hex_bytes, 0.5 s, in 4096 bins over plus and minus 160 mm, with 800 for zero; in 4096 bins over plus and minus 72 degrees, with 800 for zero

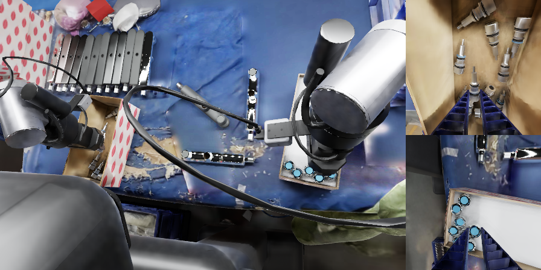R 50 603 88, -22 96 -17, 2 18 98, 22. L -505 665 144, -8 100 -1, 99 7 -14, 19. Camera 707, -28 93 22, 96 29 0

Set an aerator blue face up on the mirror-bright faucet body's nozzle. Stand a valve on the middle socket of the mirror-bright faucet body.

A99899579800800800FFF7F97E930C8007FF802FFF
